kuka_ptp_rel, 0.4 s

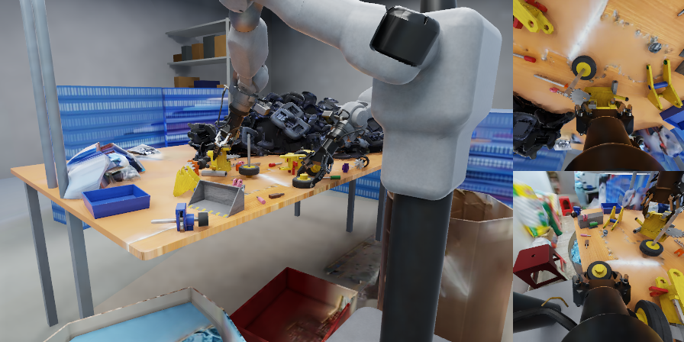R joints -151 -29 88 123 64 -18 -8, 352 -12 13, 17 69 -71, 97 -26 -1, 76. L joints 125 71 -78 -88 1 1 52, 624 111 82, 44 11 -89, -37 93 -6, 78. Camera -249 853 295, 67 -71 -23, -73 -68 0

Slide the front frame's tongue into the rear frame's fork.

R: GRIP(35.1)
L: PTP_REL {A1 0.14, A2 -4.04, A3 -4.98, A4 6.82, A5 -12.36, A6 -6.56, A7 3.77}
L: GRIP(37.3)
